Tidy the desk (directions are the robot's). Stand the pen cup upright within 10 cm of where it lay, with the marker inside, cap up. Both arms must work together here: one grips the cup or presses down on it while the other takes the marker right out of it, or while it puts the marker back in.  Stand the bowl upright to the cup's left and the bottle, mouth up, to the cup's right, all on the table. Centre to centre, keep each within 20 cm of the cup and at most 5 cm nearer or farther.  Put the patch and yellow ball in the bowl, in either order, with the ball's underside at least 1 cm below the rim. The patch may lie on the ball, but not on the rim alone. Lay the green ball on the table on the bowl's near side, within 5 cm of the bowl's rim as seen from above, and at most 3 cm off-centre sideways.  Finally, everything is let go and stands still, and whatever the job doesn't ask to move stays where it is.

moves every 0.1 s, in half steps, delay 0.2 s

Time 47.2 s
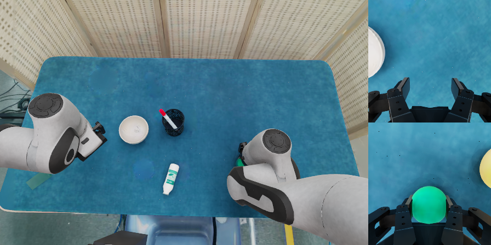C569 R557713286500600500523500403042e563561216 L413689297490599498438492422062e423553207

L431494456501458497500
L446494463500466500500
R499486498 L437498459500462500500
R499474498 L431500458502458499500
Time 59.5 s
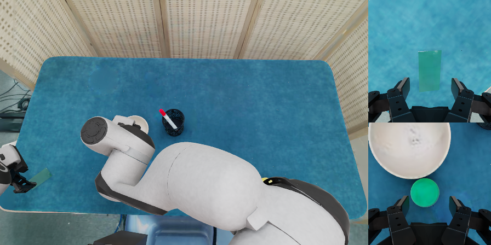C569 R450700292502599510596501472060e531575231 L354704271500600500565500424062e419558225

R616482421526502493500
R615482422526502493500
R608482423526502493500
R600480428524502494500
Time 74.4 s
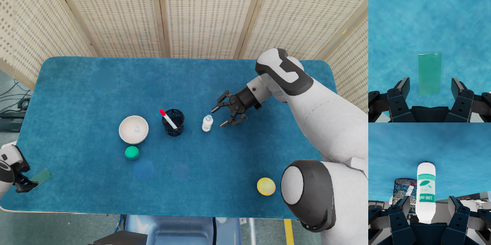C569 R533696329424553461546501411062e572599251 L355707272500600501565501424062e419559228

R538462441513500474515 L487542500
R537470425515500474506 L486534503
R538478416517500473500 L485528506
R546484405520500469500 L486526508
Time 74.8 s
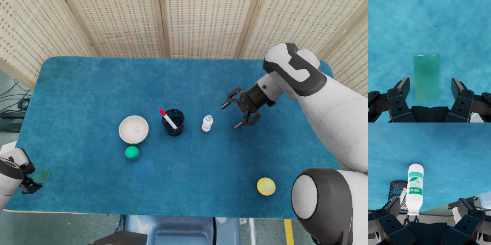C569 R541689324432563463547499412085e571588245 L356712271500600500565500424062e418561233

R537486414517500473500 L486524508
R536484408519500472500 L487524505
R539484404521500471500 L487522505
R543486395521498468500 L487522505
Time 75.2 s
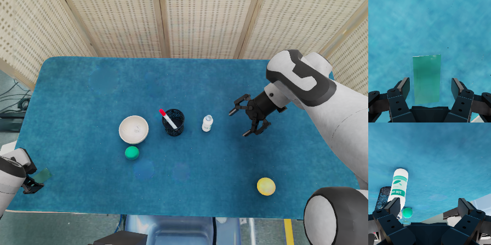C569 R548688315440573467547499412085e569577236 L355714271500600500565500424062e418562235

R535488408518498474500 L487520505
R535488406518498474500 L489518506
R539490404521500471500 L489516506
R544494397521498468500 L489516506
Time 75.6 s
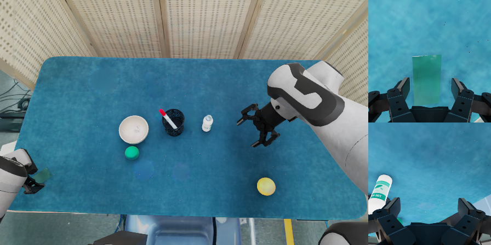C569 R555687305450582472547498412085e566567225 L355715271500600500565500424062e417563236

R533494409518498474500 L489516506
R531494406520498473500 L488516507
R535496406521498472500 L488514504
R540500398522500470500 L490510503
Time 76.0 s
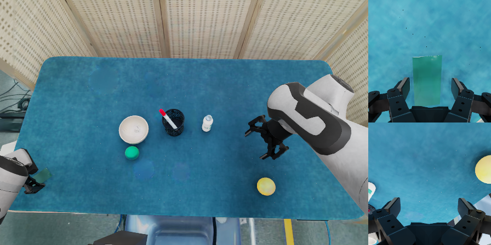C569 R561687294461589477547498412085e563560213 L355716271500600500564500423062e417564237

R529498411519500476500 L495506503
R530500409520500473500 L496504502
R532504408521500471500 L496504502
R538508402523502467500
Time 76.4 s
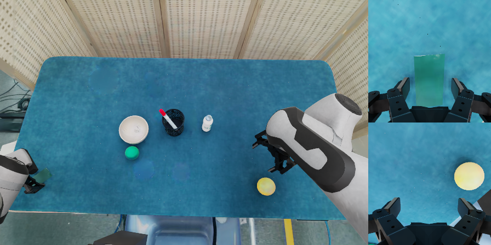C569 R567687283472595483548498412085e560555202 L354717272500600500564500423062e416565238

R528506417520502473500
R526520418521502471500
R528534421525502466500
R525538429523502467500
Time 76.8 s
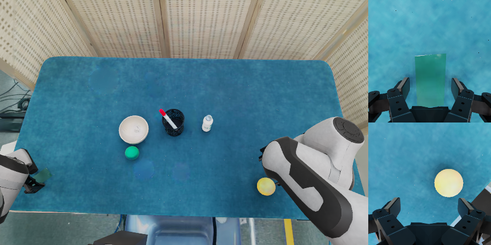C569 R573690273486598490549498413085e558553192 L354717272500600500564500423062e416565239

R513528445517502477500 L502498499500500500460
R503510464513502486500 L502498499500500500460
R501496481510502493500 L502498499500500500460
R501492490509502495500 L502498499500500500460
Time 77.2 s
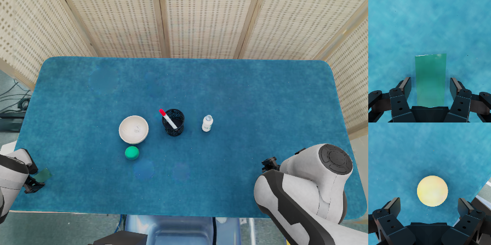C569 R576696266498600496548497413085e557552187 L354717272500600500564500423048e416565239

R500492491507502496500 L501498502498502501460
R500494491507502496500 L501498502498502501460
R499496489505502497500 L501498502498502501460
R500496491 L502498499
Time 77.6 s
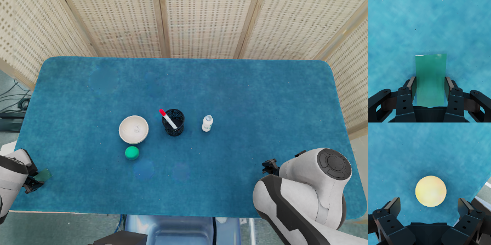C569 R576695266499600498548499412085e556552185 L354717271500600501564500423041e416565238

R499496494
hold
hold
L501486497
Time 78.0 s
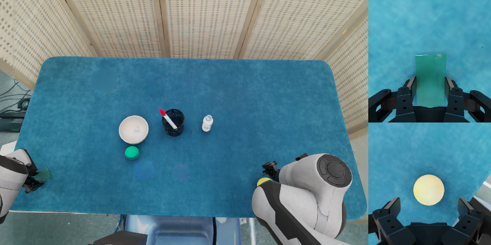C569 R576694264500600500547500412085e555552183 L354717272500600501564500423041e416565238

R502504504 L500472496
R501504502 L501456497
R501504502 L506448499
R499504503 L515444499503494494490
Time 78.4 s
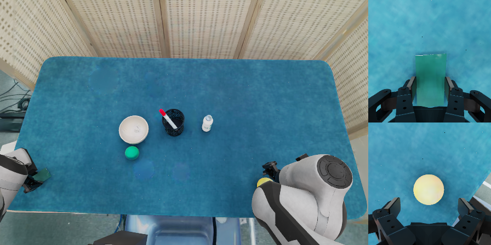C569 R576694264500600500547500412085e555552182 L352715272497600498562500422041e417564237

R499504503 L523450497504494491490
R499504503 L526456493504494491490
R499504503 L527464492504496491490
R499504503 L527468492502496492490
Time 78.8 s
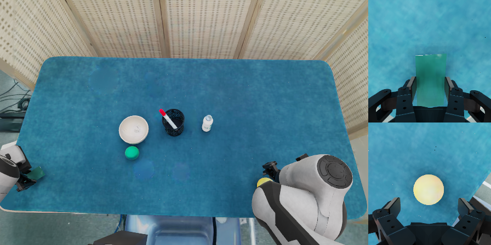C569 R576694264500600500547500412085e555552182 L351709272496600498562501422041e419561233

R500502504 L527472492501496490490
R500502504 L527472495501496490490
R500500504 L527476495502496492490
R501498506 L524480494502496492490
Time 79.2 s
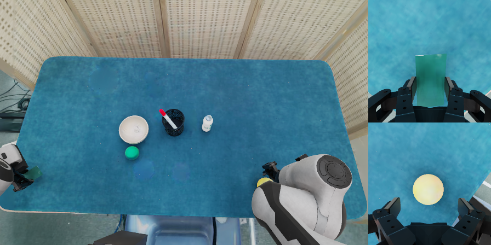C569 R576695264500600500547500412085e555552183 L351705272496600498562501422041e419559229

R500498504 L526486493504496491490
R502498504 L525490491501496490490
L525494491501496490490
L523494492502496492490
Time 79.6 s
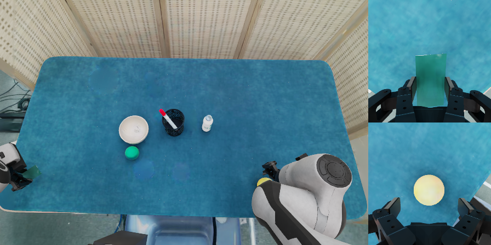C569 R576695264500600500547500412085e555552183 L351704272496600499563502422041e419558226

L521494493502496492490
L518494495502496492490
L514494497502498495490
L506494499
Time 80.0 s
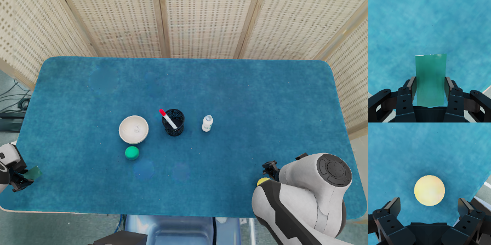C569 R576695265500600500547500412085e555552183 L353703272499600499563500423041e419558225

hold
hold
hold
L497504499
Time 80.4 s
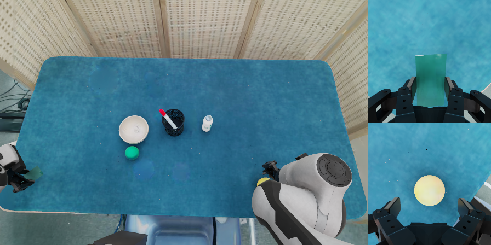C569 R576695265500600500547500412085e555552183 L354702272501600500564500423041e418557222

L497504499
L497504499
L497504499
L497504499
L497504499
L497504499
L516492509494496506490
L536480517489490508490
L562474530487486509490
L585470540490484507490
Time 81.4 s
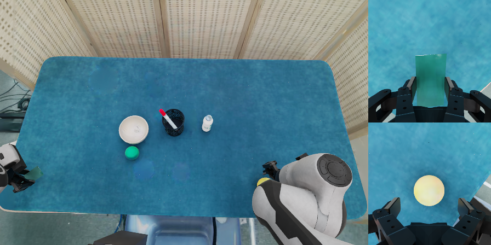C569 R576695264500600500547500412085e555552183 L355702271498600496565499424041e419557222

L596470543492484507490
L599474540494484506490
L600476537493484504490
L601478539493484504490
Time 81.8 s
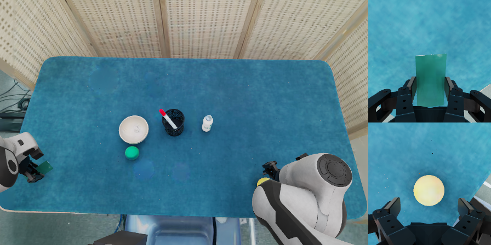C569 R576695264500600500547499412085e555552183 L366699278491599488570497429041e421555219

L578480531495488503490
L574480532495488503490
L574480535494488506490
L584478541492486507490
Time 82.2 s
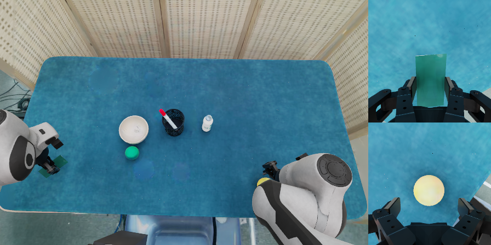C569 R576695264500600500547499412085e555552183 L379698282490598483575496434041e422555217

L567480536494490506490
L571482539492490507490
L572484541489490506490
L580486543488488507490
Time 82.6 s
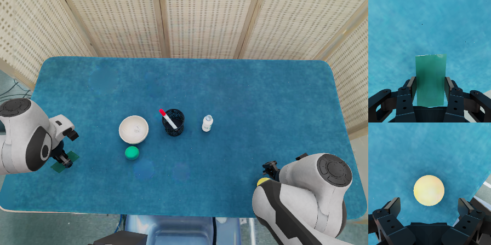C569 R576695264500600500547499412085e555552183 L390696286487597479579497438041e425555218

L567490539491490505490
L573496542489488506490
L576498543488486507490
L585498547488484507490
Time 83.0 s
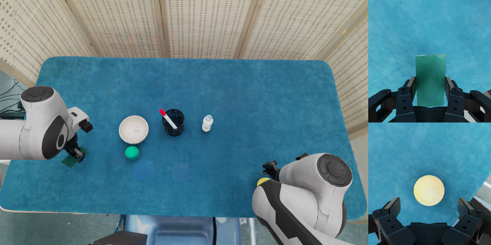C569 R576695264500600500547499412085e555552183 L400694291485595474581497442041e429555220

L571498543489488506490
L575500546489488506490
L578502547488486507490
L586502549488484507490
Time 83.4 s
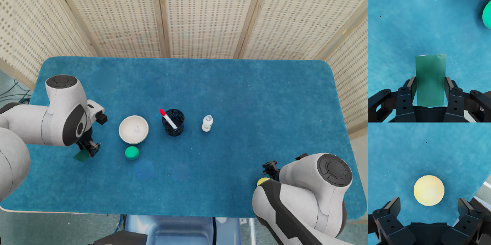C569 R576695264500600500547499412085e555552183 L411694295482593468585498447041e434557225

L571502543488488504490
L576504548488488504490
L580506547487486505490
L590506553487484505490
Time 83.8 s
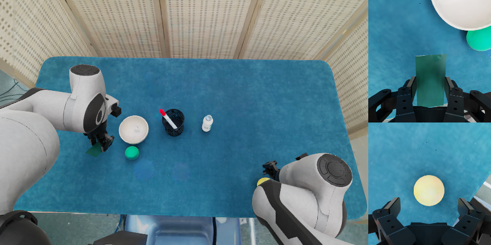C569 R576695264500600500547499412085e555552183 L421693300481590462587498452041e441560231

L576506548488488504490
L580510550487488505490
L582514551485486506490
L589516554485482506490
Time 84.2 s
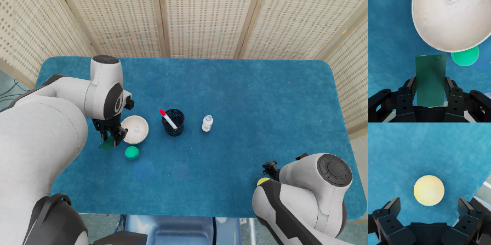C569 R576695264500600500547499412085e555552183 L431693305479587456590500457041e447564237

L574516549488486504490
L557534546492490502490
L541544542493492499490
L532548537495492498490
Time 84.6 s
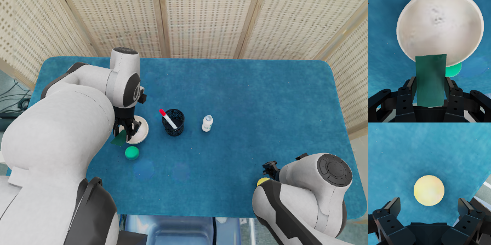C569 R576695264500600500547499412085e555552183 L441695309478584450593502462041e453570244

L524540532494494497490
L523536531495494496490
L522530529497494495490
L521526527499494494490
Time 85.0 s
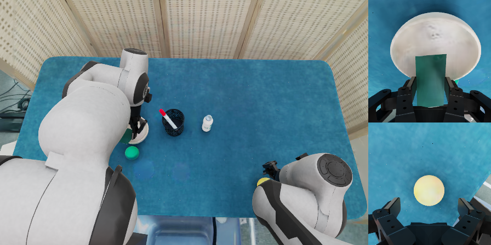C569 R576695264500600500547500412085e555552183 L443701312476582448593503463041e456576249

L521524525498496492490
L521520523500496491490
L521520523500496491490
L521520523500496491490
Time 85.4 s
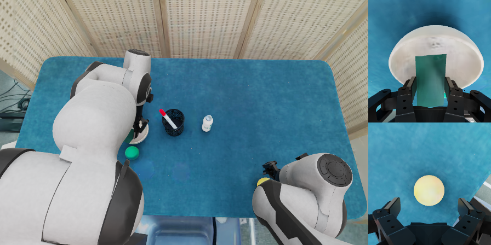C569 R576695264500600500547500412085e555552183 L443704314476582447593504463041e458579252

L520522524500496491490
L519518522500496491490
L518514520500496491490
L518510517501496490490
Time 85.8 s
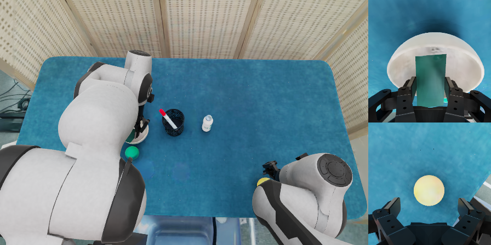C569 R576695264500600500547500412085e555552183 L444706315476581447593504464041e458580253

L518506517501496490490
L518506516501496490490
L518506516501496490514
L514506513501498493511
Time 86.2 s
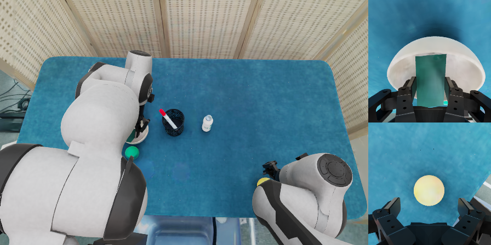C569 R576695264500600500547500412085e555552183 L444707315477582447593503464041e458581254

L507504510500500496511
L506504506
hold
hold
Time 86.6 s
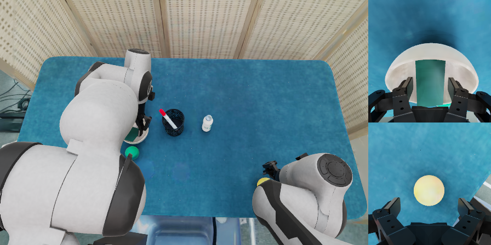C569 R576695264500600500547500412085e555552183 L446708317480583447594501466052e458582255

hold
L498496496
L498496496
L498496496
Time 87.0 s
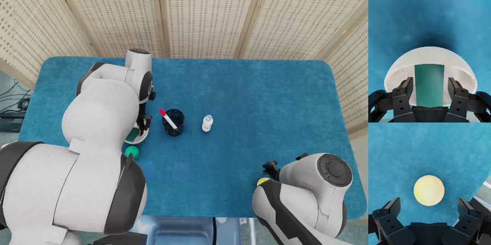C569 R576695264500600500548500412085e555552183 L446708317480582447594500465052e458582255

L499496498
L499496498
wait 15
R498522501 L504480512
R498544501 L508460523
R498564501 L505432527506500499533
R499580503 L498414526512500496533
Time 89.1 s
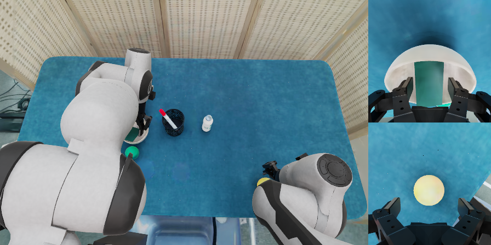C569 R576695264500600499548499412085e556552185 L446706317480582447594500465052e457581254

R501582506 L492412518516500496529
R502572508 L476414490518500495520
R503560510 L464424463519500494511
R504550512 L455432442521500493500
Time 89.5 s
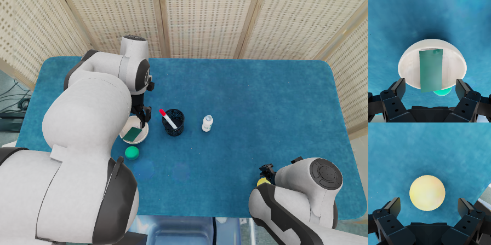C569 R575704263500600499548499412085e558553192 L446694322483586452594500466083e454576249

R505536513 L465456448518502495500
R504530516 L464462442519502494500
R505524518 L462466439522502495500
R505524518 L457464433524502494500
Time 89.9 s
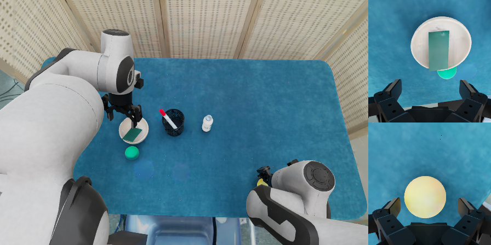C569 R575709262500600499548499412085e560554199 L440684316486589457594499466085e447566239

R505520518 L468472445519502494500
R505518518 L468470440521500493500
R505516518 L464468438524500494500
R505516518 L457466433527500495500
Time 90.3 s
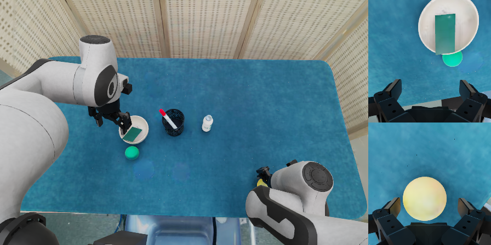C569 R575710262500600499548499412085e560555200 L433679308488592464594499466085e439558227

R505514518 L470474444522500495500
R503514514 L468472440523500492500
R503512510 L465470439525498491500
R503506505 L455468433526498493500
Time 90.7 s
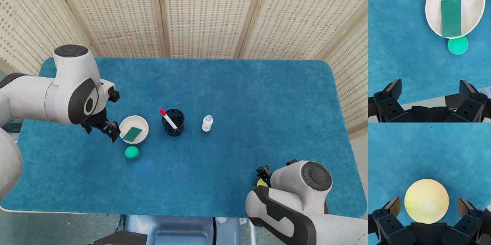C569 R576711264500600500548500412085e561555202 L427674300490595471594499465085e429554213

L467474447523498492500
L467474443525498491500
R502496499 L466472441527498492500
R501496497 L458472434527500492500
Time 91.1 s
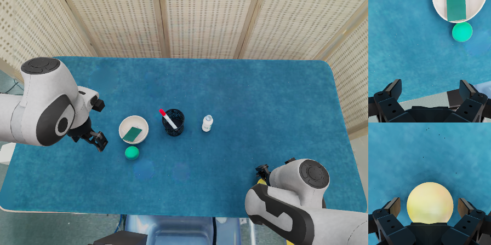C569 R576713265500600499547499412085e562556205 L420669292493597478594499465085e420553198

R501496497 L470478448524498494500
R501496497502498499460 L469476446527500492500
R499496498502498499460 L467474443531500490500
R498496496502500499460 L461474441532500492500
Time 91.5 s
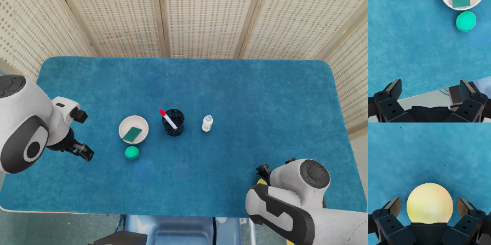C569 R576713265500600499547499412081e562556205 L413665283496599486594499466085e413556181

R498496496500500500460 L474482457527502492500
R497498495500500500460 L490490473521502493500
R497498495500500500460 L504496491514504497500
R497498495500500500460 L507502501509504500500
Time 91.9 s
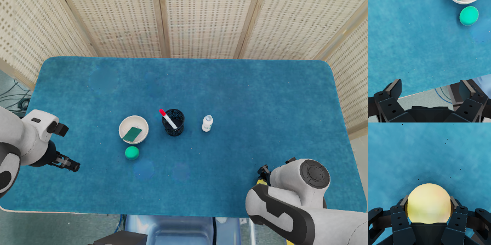C569 R576712265500600500548500412052e562556205 L407662276500600496594499467085e409561166

R497482495500500500460 L503506505507504501500
R497468495500500500460 L501506506505504502500
R497456495 L501504506505502502500
R497450495 L500502504
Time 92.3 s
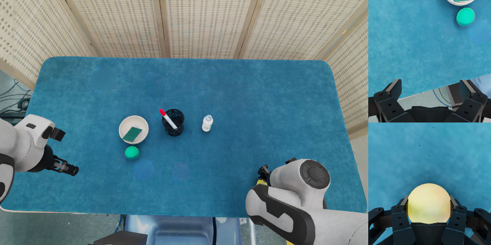C569 R576711265501600500548500412052e561556203 L408662275500600498594499466085e408564161

R497450495
R494456494
R494464494
R492470493
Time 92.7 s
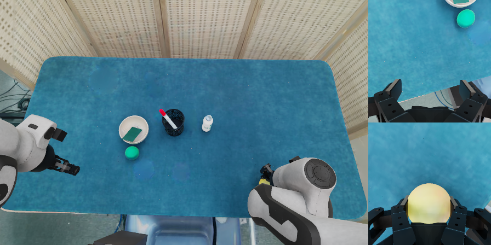C569 R577705265501600501548500412052e559554197 L409662276500600500594500465085e408564161

R492474493
R490476494
R490478494
R491482496
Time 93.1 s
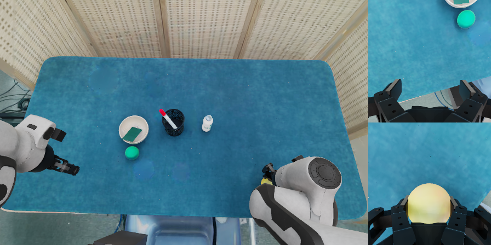C569 R577702265502600501548500412052e558553192 L408662276500600500594500466085e408564161

R491488496
R489492497
R489496497
R489498497
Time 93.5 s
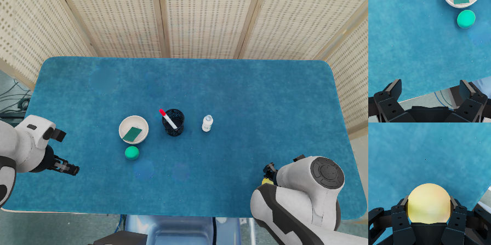C569 R577700265502600501548500412052e557552190 L408662276500600500594500466085e408564161

R489498497
R492496498
R493496499
R496496502
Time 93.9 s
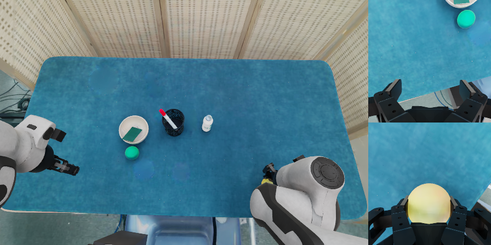C569 R576700264501600500547500412052e557552189 L408662276500600500594500466085e408564161

hold
hold
hold
hold
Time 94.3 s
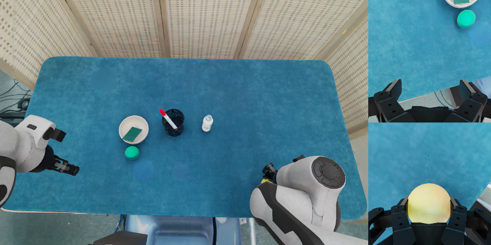C569 R576699264500600500548500412052e557552188 L408662276500600500594500466085e408564161

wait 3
R491480505500498500490
R481460510
R458446523500496500490
R440438532502494499490
R429440536
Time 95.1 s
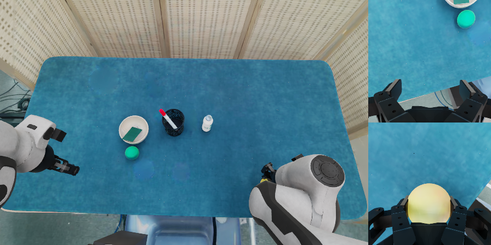C569 R574697265500600499549499413052e556552186 L408662276500600500594500466085e408564161

R420452537502498499490
R416462539502498499490
R416468539
R439480531
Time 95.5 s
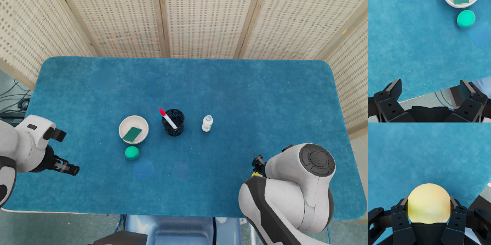C569 R562689270500600500553500415052e553552181 L408662276500600500594500466085e408564161

R438482532499502498490
R435486535497502499490
R423486542497500499490
R438492536
